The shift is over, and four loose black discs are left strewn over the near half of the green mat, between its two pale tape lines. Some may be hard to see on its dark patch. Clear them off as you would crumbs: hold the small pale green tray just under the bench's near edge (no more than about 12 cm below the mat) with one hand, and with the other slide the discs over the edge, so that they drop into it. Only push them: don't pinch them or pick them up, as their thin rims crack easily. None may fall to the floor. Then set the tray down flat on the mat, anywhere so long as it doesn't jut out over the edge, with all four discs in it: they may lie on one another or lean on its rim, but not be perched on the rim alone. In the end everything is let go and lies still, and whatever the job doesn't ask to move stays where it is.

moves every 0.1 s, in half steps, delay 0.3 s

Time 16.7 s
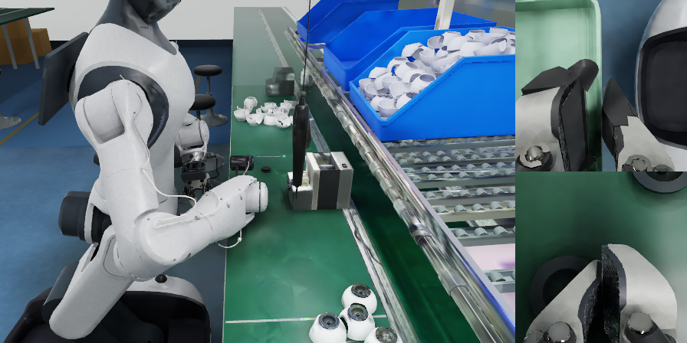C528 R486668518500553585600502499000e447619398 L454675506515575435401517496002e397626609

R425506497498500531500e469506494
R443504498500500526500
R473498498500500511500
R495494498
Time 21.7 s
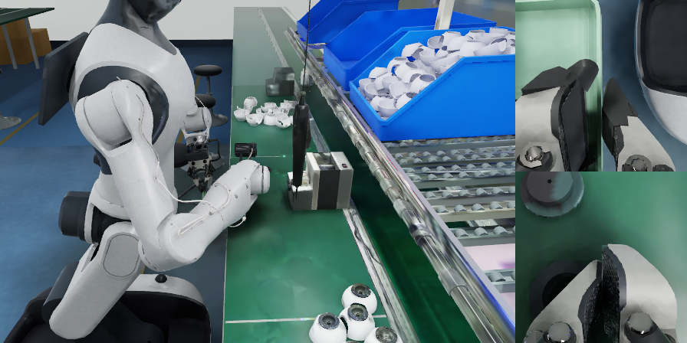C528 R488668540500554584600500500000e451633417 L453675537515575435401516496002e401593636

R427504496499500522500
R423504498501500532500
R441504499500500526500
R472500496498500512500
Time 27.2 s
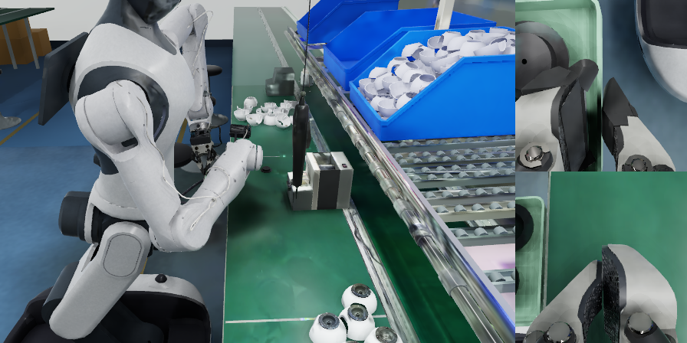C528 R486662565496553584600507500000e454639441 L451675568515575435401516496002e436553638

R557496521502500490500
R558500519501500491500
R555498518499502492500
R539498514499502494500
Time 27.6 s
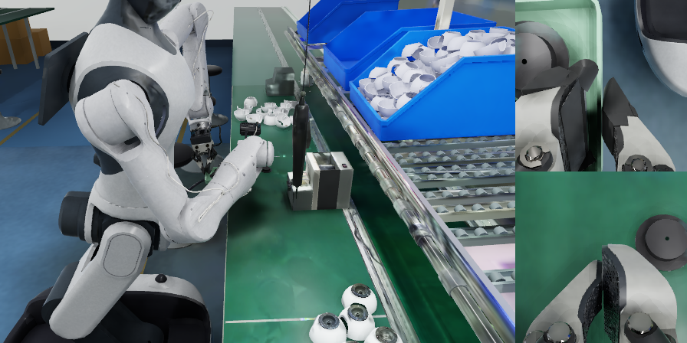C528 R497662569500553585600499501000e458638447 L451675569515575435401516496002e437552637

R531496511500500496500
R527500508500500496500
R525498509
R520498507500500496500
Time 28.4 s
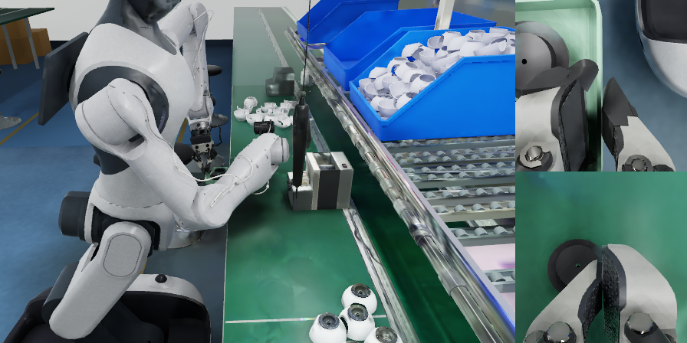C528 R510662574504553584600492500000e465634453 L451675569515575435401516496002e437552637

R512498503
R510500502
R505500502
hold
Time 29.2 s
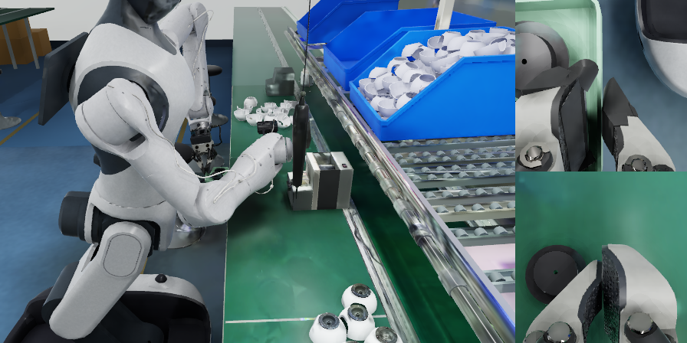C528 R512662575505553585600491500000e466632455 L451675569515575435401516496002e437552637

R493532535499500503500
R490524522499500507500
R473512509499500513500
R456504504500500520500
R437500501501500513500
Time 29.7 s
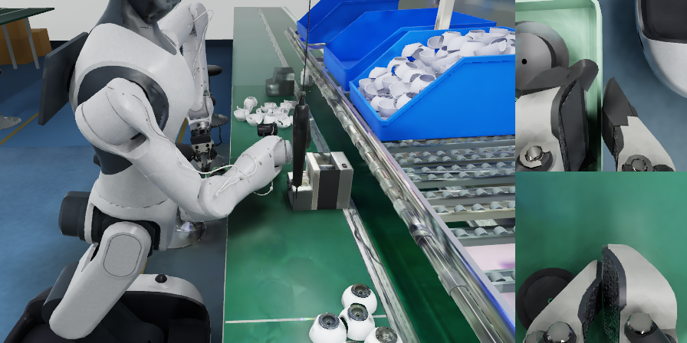C528 R512667580504553585600492500000e465632459 L451675569515575435401516496002e437552637

R428500500
R425504497
R425506497
R424504495
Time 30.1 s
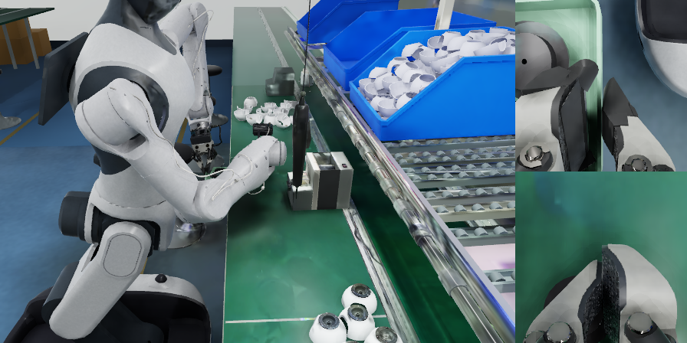C528 R502667581500553585600500499000e461635459 L451675569515575435401516496002e437552637

R425506497
R425504497500498504500e452522490
R422504496499500509500e449522493
R428502498500500511500
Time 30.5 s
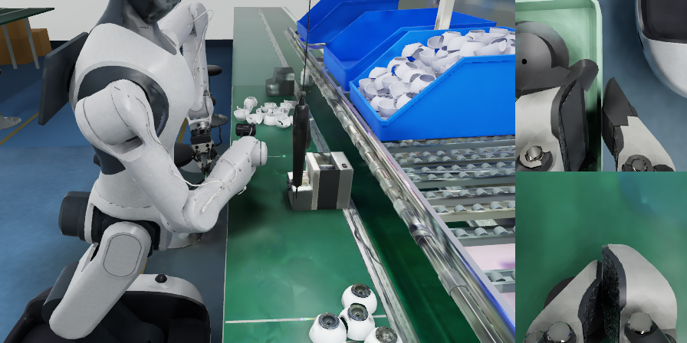C528 R488667581500553585600500500000e454639455 L451675569515575435401516496002e437552637

R428504498500500520500
R425506497500500530500
R440506497500500526500
R475500498498500512500
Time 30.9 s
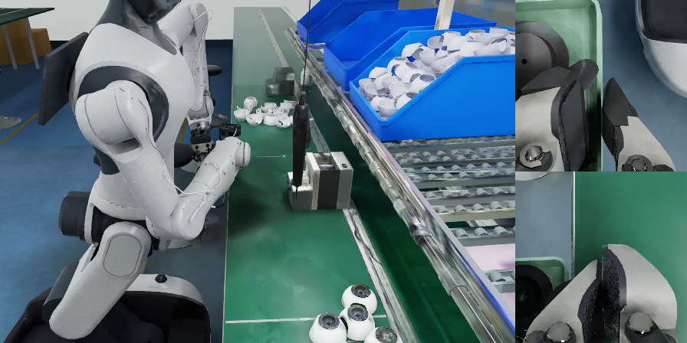C528 R474668581496553585600508500000e446643454 L451675569515575435401516496002e437552637

R495492498
R522482501
R545478503
R556472483500502496500
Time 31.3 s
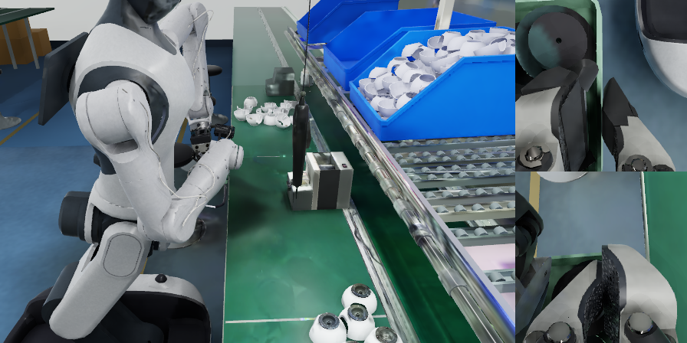C528 R466668580490553584598519500000e443644454 L451675569515575435401516496002e437552637

R552468463501504491500
R534478468499502494500
R528482460499502494520
R529478446499504492520e493502464
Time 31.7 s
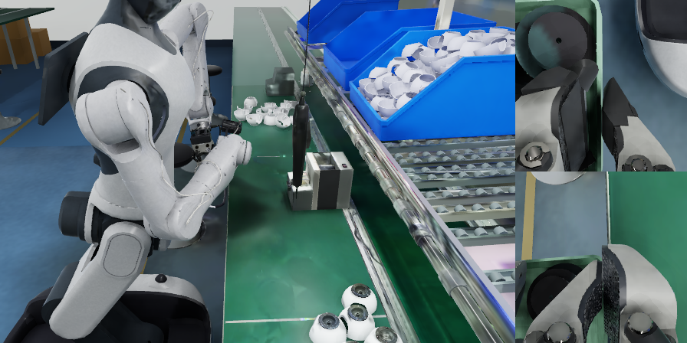C528 R475663577492553585599517499000e446643453 L451675569515575435401516496002e437552637

R532478443499504492515e491502463
R530480444499504492522
R530478437499504492520
R527482441499504494513
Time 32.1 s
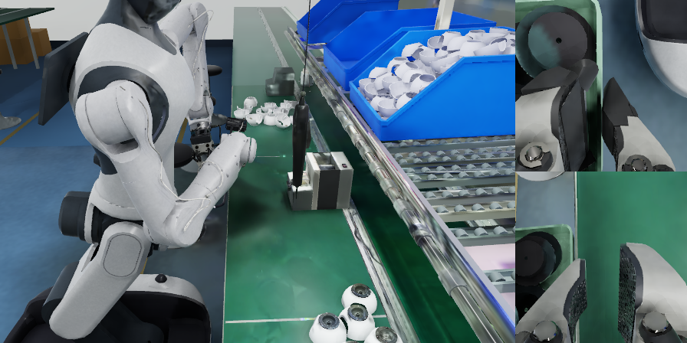C528 R481658569496553584599512497018e447643447 L451675569515575435401516496002e437552637

R527482441499504494521
R526484443499502494519
R524484449499502494512
R519490462
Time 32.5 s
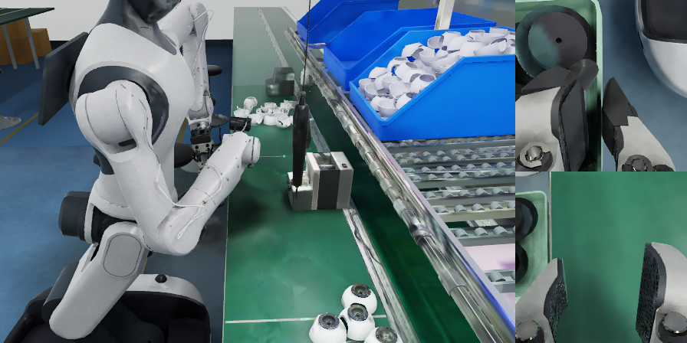C528 R486654558501553585600507495044e446642439 L451675569515575435401516496002e437552637

R513490470499502498516
R512492473498502496516
R511492476498502496510
R509496481
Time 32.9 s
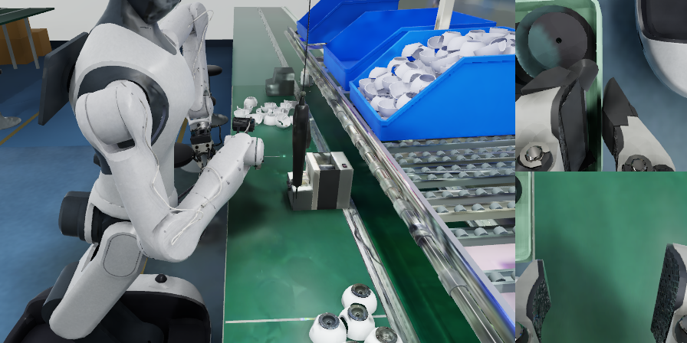C528 R490651550503553585600504494061e446641433 L451675569515575435401516496002e437552637

R506496484
R505496487
R505496487
R506498489499500498500
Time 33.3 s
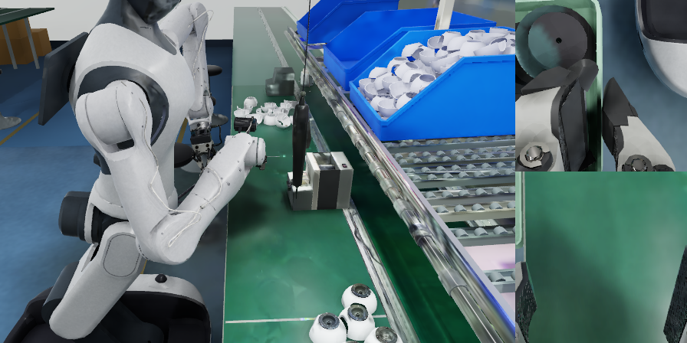C528 R492649546505554584600502493071e447640430 L451675569515575435401516496002e437552637

R504498490
R504496490
R503496492
R502500495
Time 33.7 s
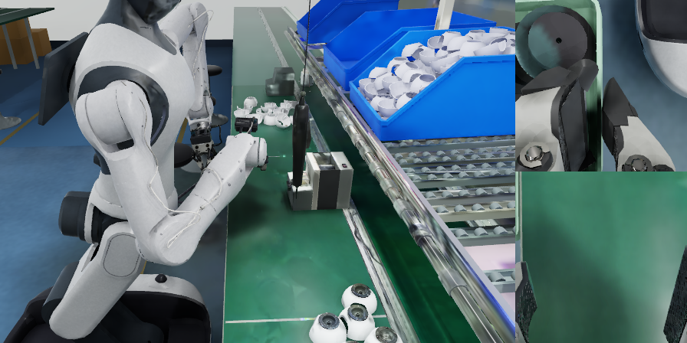C528 R493649545505554584600501493071e447640429 L451675569515575435401516496002e437552637

hold
hold
L491488499
L480476500
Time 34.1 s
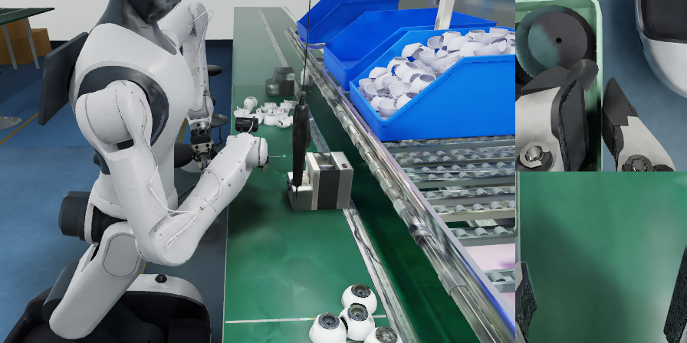C528 R493648544505554584600501493071e447640429 L451675569515575435401516496002e437551637

L493456499
L512442502
L545460505
L565486505
L554498503
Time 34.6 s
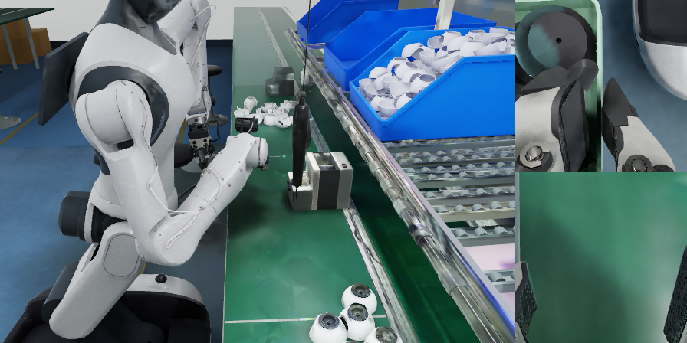C528 R493649544505554584600501493071e447639428 L451667568515574435401516496002e440545634

L555498501
L559500501
L551500502
L542504502
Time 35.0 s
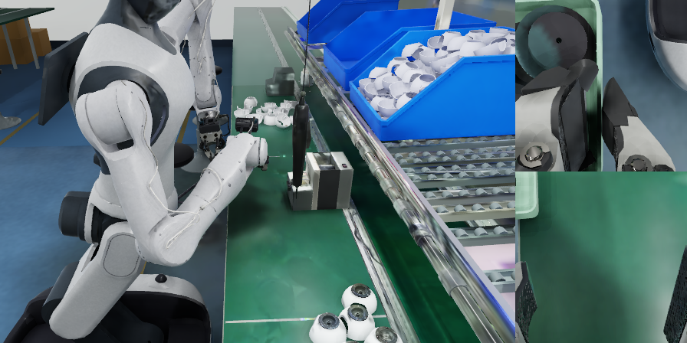C528 R493649544505554584600501493071e447639428 L461665569514575435401516496002e441541632

L538506501
L540504502
L531504502
L520502502e492512508
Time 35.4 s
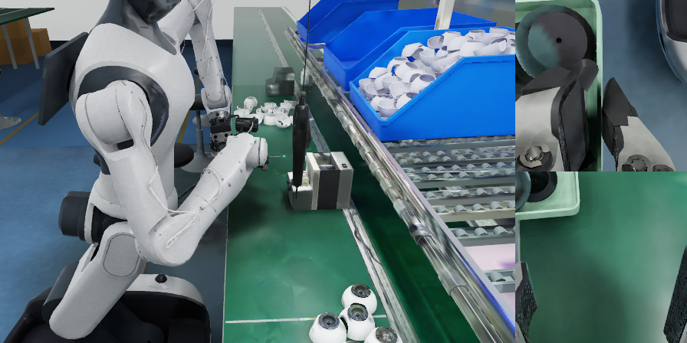C528 R493649544505554584600501493071e447639428 L471665570515575435401516497002e441543633

L513508501e493516509
L513510499
L511512500
L507510501
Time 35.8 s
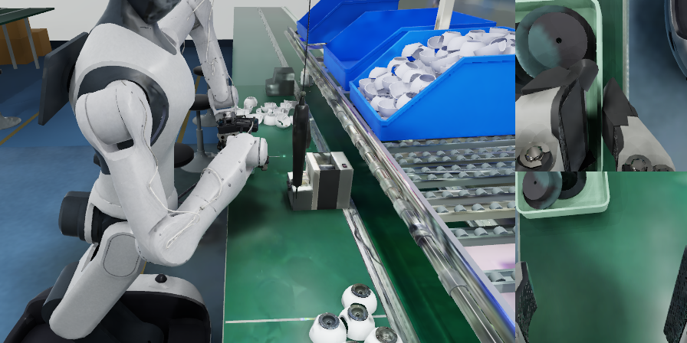C528 R493649544505554584600501493071e447639428 L475666570515575435401517496002e441546634

L507510501
L507510501
L504508500
L501508502
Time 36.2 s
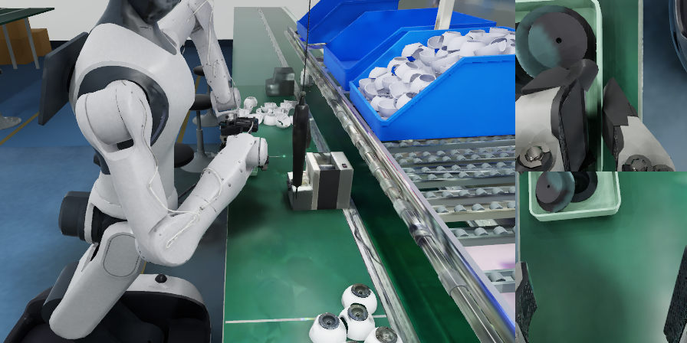C528 R493649544505554584600501493071e447639428 L477668570515575435401517496002e441549635

L498508501
L500506500
hold
hold
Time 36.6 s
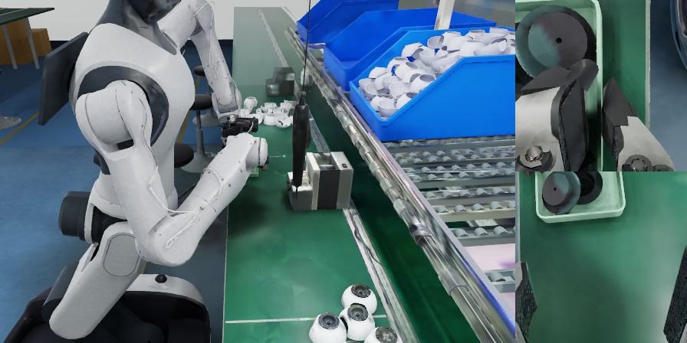C528 R493649544505554584600501493071e447639428 L478669570515575435401517496002e442550635

hold
hold
L498500501499500498514
L498500501499500498509
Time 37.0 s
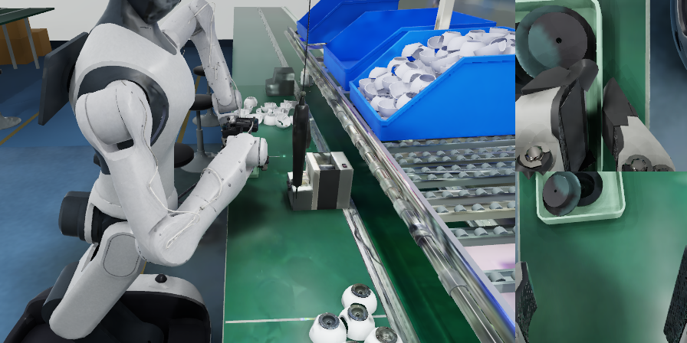C528 R493649544505554584600501493071e447639428 L478669570515575435401517496002e442551635

L500500500500498500506
hold
hold
hold
L497486499
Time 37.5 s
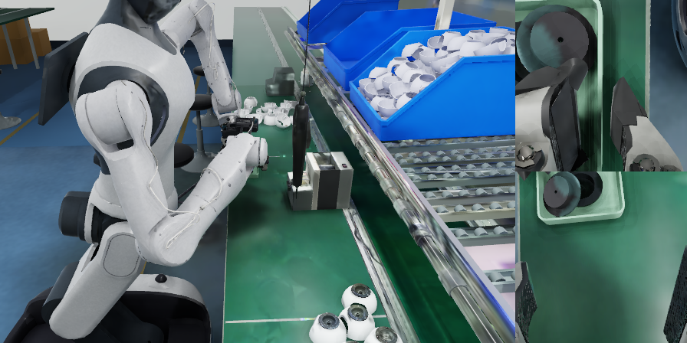C528 R493649544505554584600501493071e447639428 L478670570516575435402517496011e441550635

L496472500
L498444501
L499424503
L517412495502502499540
L530412489502502499540
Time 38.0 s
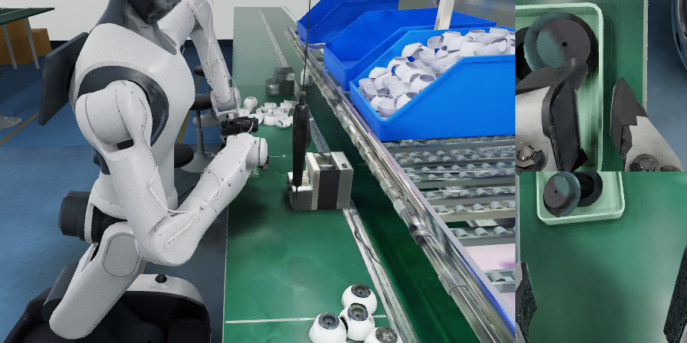C528 R493649544505554584600501493071e447639428 L477664570516574435401517495011e440545634

L537422484501500497540e475448476
L534434488501500497540e475462482
L521462493501500497540
L510486498501500497540
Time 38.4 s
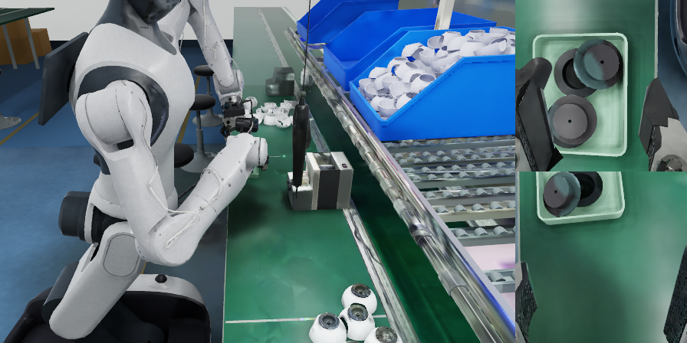C528 R493649544505554584600501493071e447639428 L482647568515575435401516496054e437532628

L499500498500500500536
L500500500500500500523
L501500502500500500510
hold
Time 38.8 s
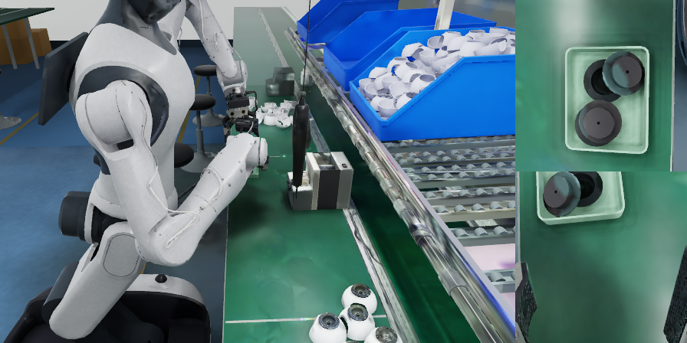C528 R493649544505554584600501493071e447639428 L484642567516575435402517496110e434529627

hold
hold
hold
hold
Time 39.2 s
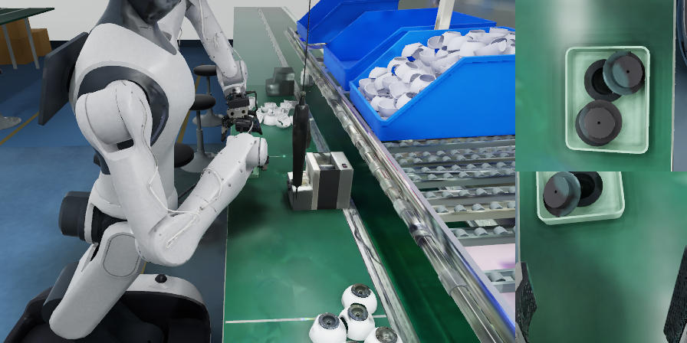C528 R493649544505554584600501493071e447639428 L484642567516575435402518496119e434529627

hold
hold
hold
hold
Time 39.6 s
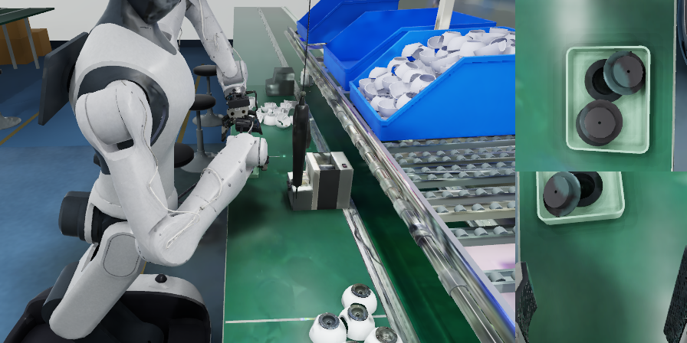C528 R493649544505554584600501493071e447639428 L484642567516574435402518496119e434529627

hold
hold
hold
hold
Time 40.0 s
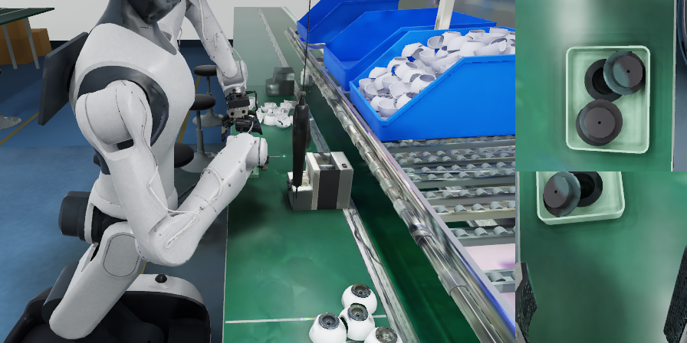C528 R493649544505554584600501493071e447639428 L484642567516574435402518496119e434529627

hold
hold
hold
hold
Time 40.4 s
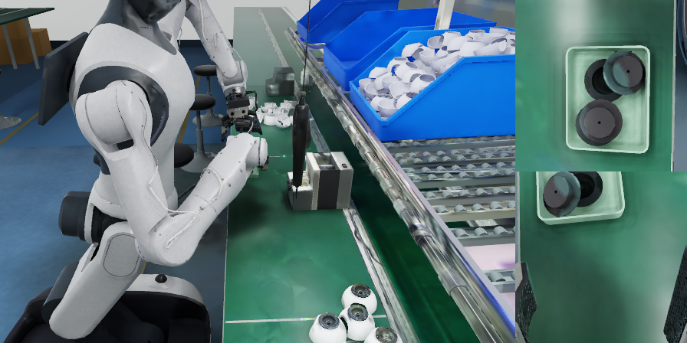C528 R493649544505554584600501493071e447639428 L484642567516574435402518496119e434529627

done
